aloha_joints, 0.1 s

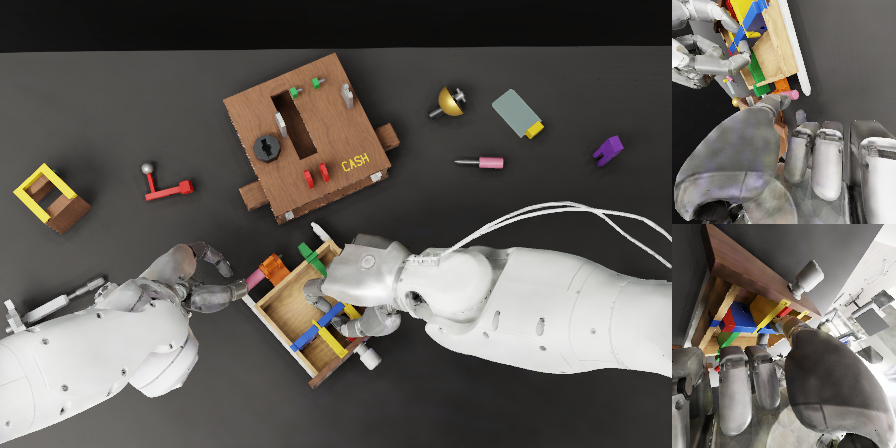R joints 91 -28 -42 86 -85 -17 5, 368 -10 54, -21 32 -92, -84 -54 1, 8, tips -45 -83 191, -41 -98 189, -23 -75 100, -5 -78 94, 15 -85 83. L joints 99 -35 -48 94 -17 -30 -21, 429 107 52, -5 -61 -79, 64 59 -50, 20, tips -40 83 194, -39 110 193, -17 77 102, 2 78 96, 21 80 84. Camera 260 -6 1026, 23 -3 -97, -11 -99 0
[1.727, -0.605, -0.844, 1.633, -0.289, -0.516, -0.373, 0.21, -0.040, 0.083, 0.194, -0.039, 0.110, 0.193, -0.017, 0.077, 0.102, 0.002, 0.078, 0.096, 0.021, 0.080, 0.084, 1.594, -0.496, -0.726, 1.498, -1.481, -0.300, 0.083, 0.09, -0.045, -0.083, 0.191, -0.041, -0.098, 0.189, -0.023, -0.075, 0.100, -0.005, -0.078, 0.094, 0.015, -0.085, 0.083]

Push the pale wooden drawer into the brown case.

[1.727, -0.605, -0.844, 1.633, -0.289, -0.516, -0.373, 0.23, -0.040, 0.083, 0.194, -0.039, 0.110, 0.193, -0.017, 0.077, 0.102, 0.002, 0.078, 0.096, 0.021, 0.080, 0.084, 1.594, -0.496, -0.726, 1.498, -1.480, -0.300, 0.083, 0.00, -0.045, -0.083, 0.191, -0.041, -0.098, 0.190, -0.023, -0.075, 0.100, -0.005, -0.078, 0.094, 0.015, -0.085, 0.083]
